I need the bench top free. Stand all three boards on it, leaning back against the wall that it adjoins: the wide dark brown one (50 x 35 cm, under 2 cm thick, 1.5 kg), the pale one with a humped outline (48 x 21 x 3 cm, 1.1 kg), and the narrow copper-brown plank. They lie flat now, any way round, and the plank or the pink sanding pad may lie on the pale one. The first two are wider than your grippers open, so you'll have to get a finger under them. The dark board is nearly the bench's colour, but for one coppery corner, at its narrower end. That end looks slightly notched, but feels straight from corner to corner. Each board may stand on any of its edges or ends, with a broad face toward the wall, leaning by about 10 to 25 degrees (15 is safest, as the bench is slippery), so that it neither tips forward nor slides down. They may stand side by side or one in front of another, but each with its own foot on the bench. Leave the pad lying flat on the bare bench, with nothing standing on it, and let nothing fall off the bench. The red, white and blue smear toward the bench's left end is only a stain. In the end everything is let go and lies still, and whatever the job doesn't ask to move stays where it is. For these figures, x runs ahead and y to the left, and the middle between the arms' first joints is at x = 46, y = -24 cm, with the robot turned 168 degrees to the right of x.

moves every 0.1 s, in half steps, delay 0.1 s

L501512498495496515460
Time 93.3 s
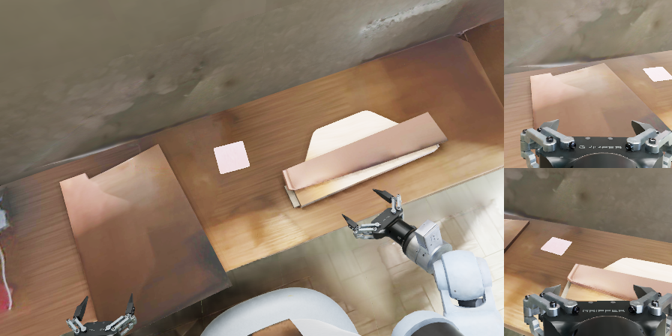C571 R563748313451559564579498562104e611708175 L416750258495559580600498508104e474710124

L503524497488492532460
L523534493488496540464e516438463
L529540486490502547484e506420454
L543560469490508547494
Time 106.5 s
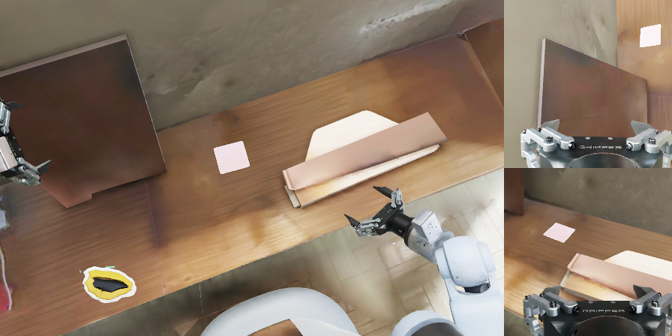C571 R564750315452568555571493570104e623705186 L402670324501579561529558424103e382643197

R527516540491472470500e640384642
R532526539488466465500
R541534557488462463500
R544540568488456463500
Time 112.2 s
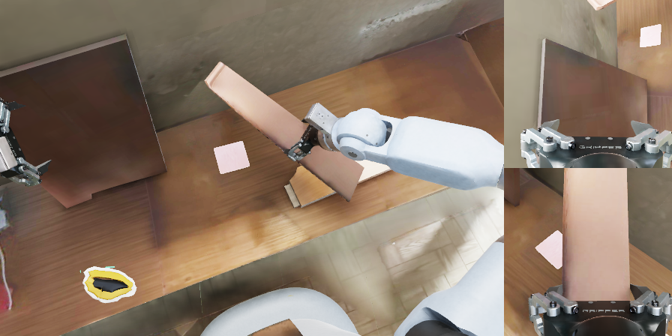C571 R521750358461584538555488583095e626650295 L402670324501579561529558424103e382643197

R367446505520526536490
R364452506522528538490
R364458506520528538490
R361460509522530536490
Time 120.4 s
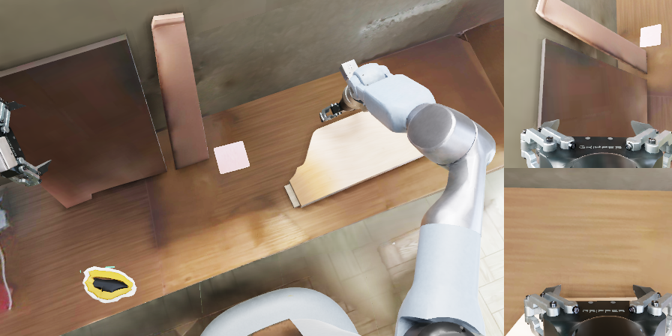C571 R566798396492598517592501539102e588663317 L402670324501579561529558424103e382643197

R517516478
R513510471
R515504465e509474499
R518504455e509470499
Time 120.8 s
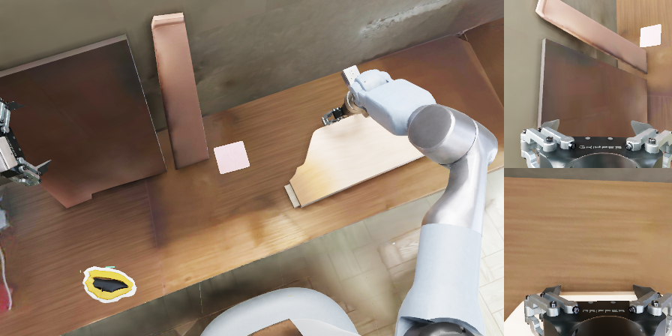C571 R568800393493598518592500539103e589662317 L402670324501579561529558424103e382643197

R528510436494500498500
R534512423494502498500
R540514412494504498500
R537514407492502498500
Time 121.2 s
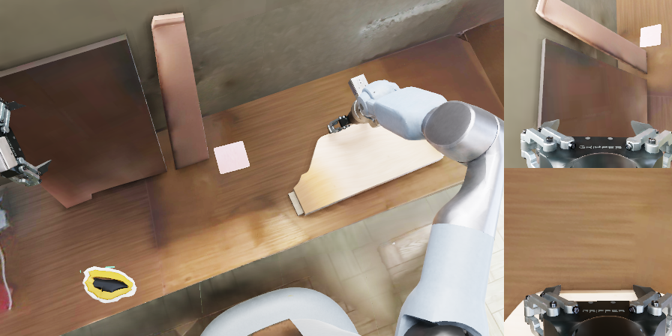C571 R572799385493598519592499538103e594655315 L402670324501579561529558424103e382643197

R533514406492502498500e536472484
R532512411
R532510411
R535510408494502498500
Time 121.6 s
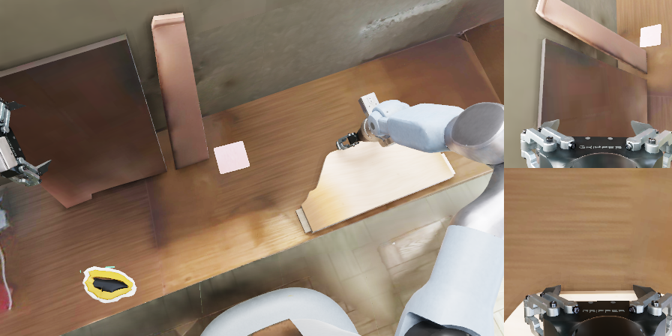C571 R578799371493598519593499537103e603649311 L402670324501579561529558424103e382643197

R532512409494502498500
R529512413494502500500
R518504441494502500500
R508498469
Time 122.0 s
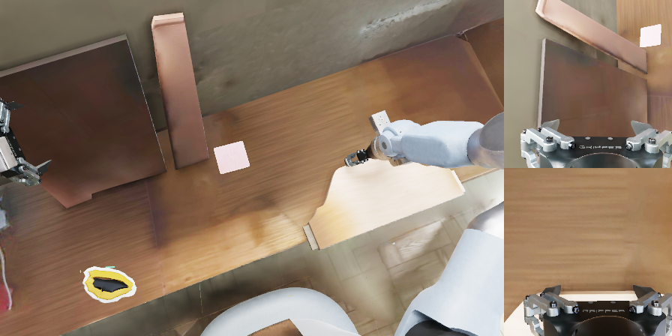C571 R584799359494598518594499535103e610645306 L402670324501579561529558424103e382643197

R499468497
R497444510
R495460511
R497488501
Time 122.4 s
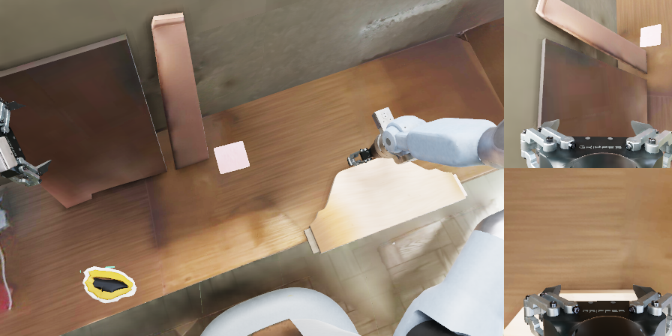C571 R584793358494598517594500535103e612641304 L402670324501579561529558424103e382643197

R502504492
R503502497
hold
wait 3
R510480480508484494467
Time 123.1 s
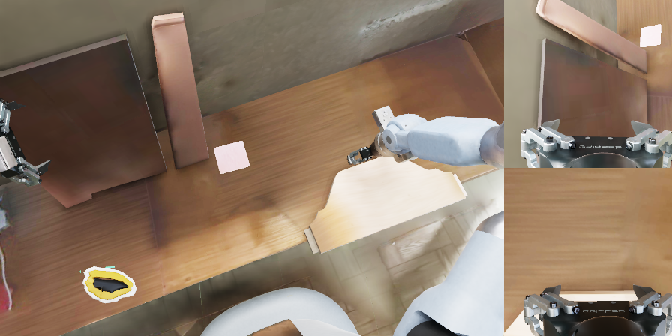C571 R584792358494598516594500535103e614640303 L402670324501579561529558424103e382643197

R523460461514470488467
R525452432523462486476
R527452418531458487493
R528466398530462491500
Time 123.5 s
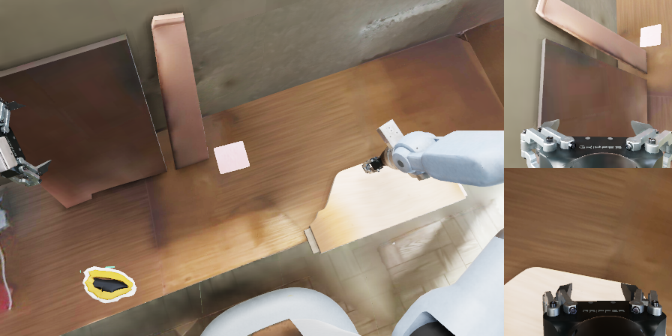C571 R591784351499595531582483554071e621633295 L402670324501579561529558424103e382643197

R527474399531466493500e552480434
R528486404530470492500e534494456
R523492411529474494500
R524498422527478494500
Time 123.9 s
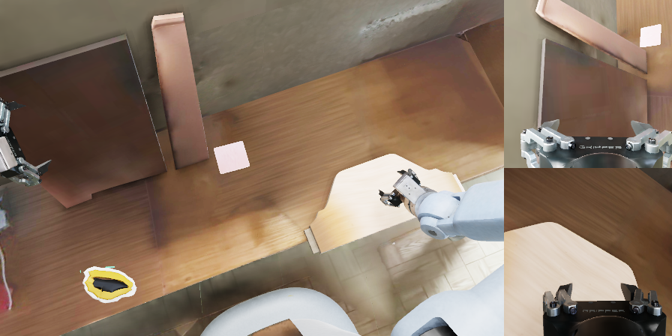C571 R598779333495584554564461566071e630630284 L402670324501579561529558424103e382643197

R526506422525480493500
R526510430525480493500
R527512433523482493500
R530514438526482491500
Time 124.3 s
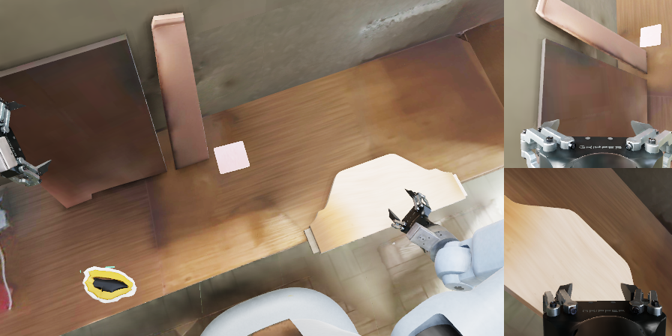C571 R602779320489571569550444566071e635639281 L402670324501579561529558424103e382643197

R529516440528482490500
R531522441531482489500
R529524446533480487500
R530530451535480482500
